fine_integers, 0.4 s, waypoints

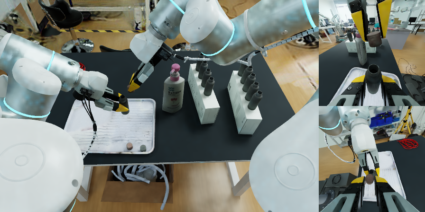R 625 119 251, -21 63 -75, 97 2 -25, 23. L 619 152 157, 11 -77 -63, -99 -16 1, 33. Camera 125 32 757, 63 -1 -78, -1 -100 1
62502,11924,25092,-17935,-16760,-3938,2297,61900,15237,15675,18483,-15626,8620,3281

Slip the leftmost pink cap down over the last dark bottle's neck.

62495,13428,24562,-17748,-16840,-3501,672,61554,13517,16438,18396,-15678,8586,1395
